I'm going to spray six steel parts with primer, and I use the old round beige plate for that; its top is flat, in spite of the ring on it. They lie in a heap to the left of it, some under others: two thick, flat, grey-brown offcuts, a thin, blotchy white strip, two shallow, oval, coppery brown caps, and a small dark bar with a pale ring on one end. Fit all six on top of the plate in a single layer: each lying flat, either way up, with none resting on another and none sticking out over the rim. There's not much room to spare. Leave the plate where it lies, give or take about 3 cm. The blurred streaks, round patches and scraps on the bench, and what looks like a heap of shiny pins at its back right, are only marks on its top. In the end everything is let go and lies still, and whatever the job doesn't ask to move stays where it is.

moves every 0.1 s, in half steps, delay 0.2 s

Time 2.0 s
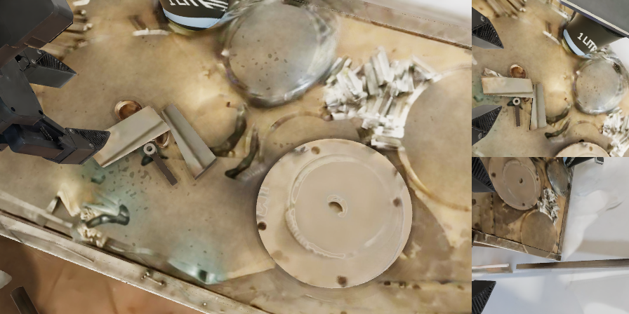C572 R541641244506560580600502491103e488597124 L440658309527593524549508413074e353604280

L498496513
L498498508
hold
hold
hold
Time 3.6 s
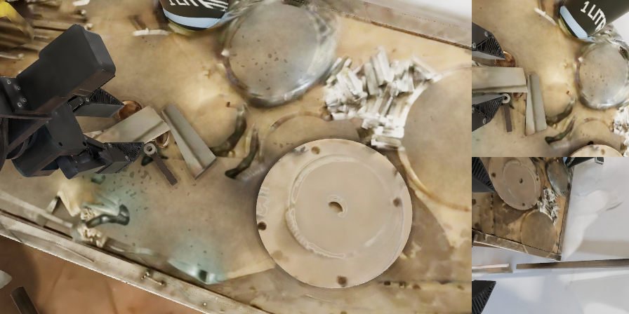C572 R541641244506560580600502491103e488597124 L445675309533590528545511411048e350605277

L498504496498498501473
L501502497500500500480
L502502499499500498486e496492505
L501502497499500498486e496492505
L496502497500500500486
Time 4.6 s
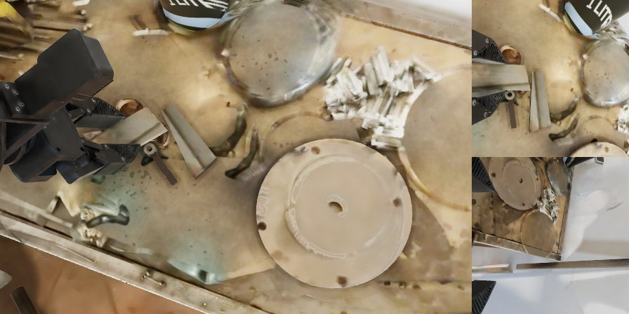C572 R541641244506560580600502491103e488597124 L445674307532591526545510411036e350604277

L505478513
L500496504
L501496502
L501496502
L501496502
L501496502
L501496502
L501496502
L501496502
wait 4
L530500493499514503490
L560500484497526504490
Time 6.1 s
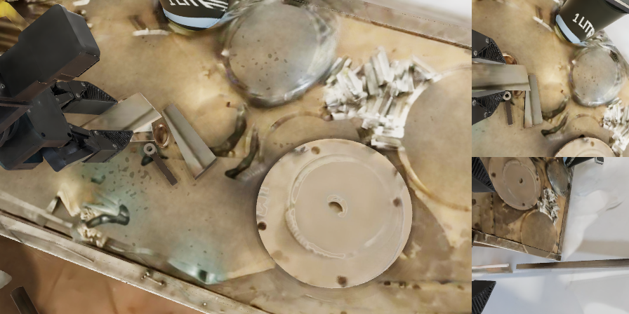C572 R541641244506560580600502491103e488597124 L445666308533590527545510411036e351602280

L566496487498524501490
L567494489498524501490e555482543
L571498485497528504490e560472549
L562494492501526502490
L562492492501526502490
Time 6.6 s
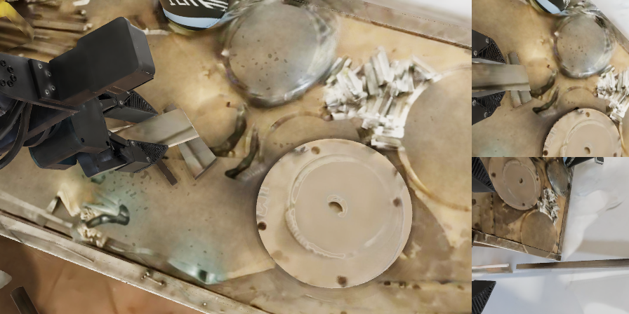C572 R541641244506560580600502491103e488597124 L457667304535592517526508404036e362602287

L567498485499528503490
L562496485498524501490e556462536
L560496486499526503490e557448538
L564498493500530504490
L562492492501524502490
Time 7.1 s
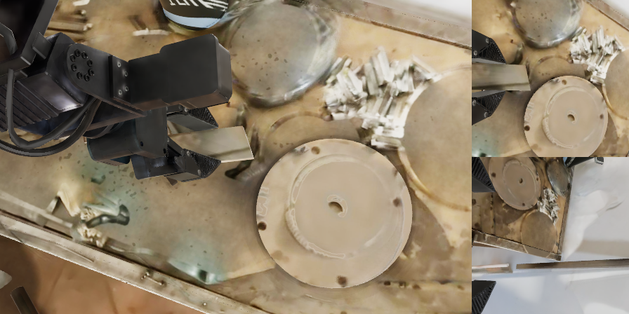C572 R541641244506560580600502491103e488597124 L472666300536593507503506400036e377596295

L561494488501524502490
L568500484500530504490e572448520
L561498488502526504490e566450517
L559494496502526504490
L565498490499528503490
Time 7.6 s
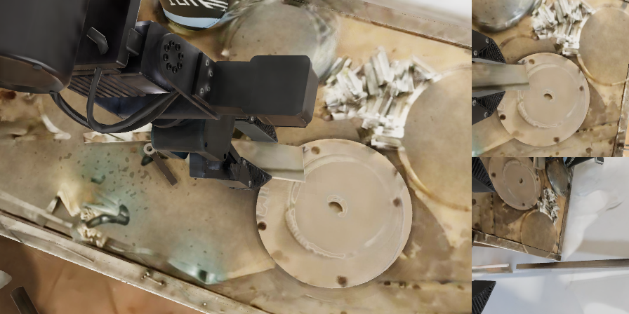C572 R541641244506560580600502491103e488597124 L488666296534594496479504402036e392586301

L557498488501524502490
L557500488502524504490
L561502488500528504490
L560498489499526503490
L540512494501516502490
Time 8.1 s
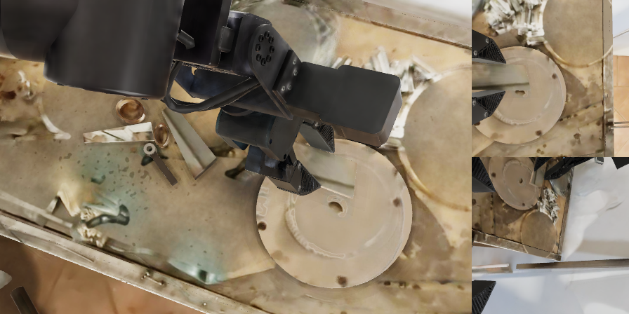C572 R541641244506560580600502491103e488597124 L502666292529595487457501410036e408578301

L529524498503510501490
L520526494501510502490
L516522492499508503490e520522487
L512518493e514524488
L508518489
